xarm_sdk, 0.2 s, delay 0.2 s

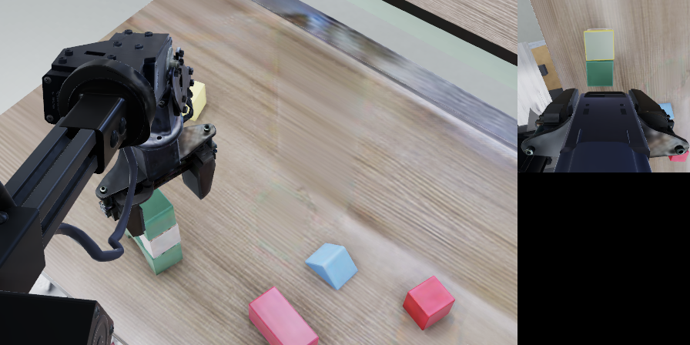R 196 127 118, 0 2 -100, 97 -24 0, 50. Camera -4 -127 603, 45 36 -82, 62 -79 0
arm.set_servo_cartesian([195.6, 126.8, 117.9, -179.8, -1.4, 75.9])
arm.set_gripper_position(826)

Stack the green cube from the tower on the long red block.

arm.set_servo_cartesian([191.8, 142.7, 97.7, -180.4, -1.1, 77.0])
arm.set_gripper_position(843)
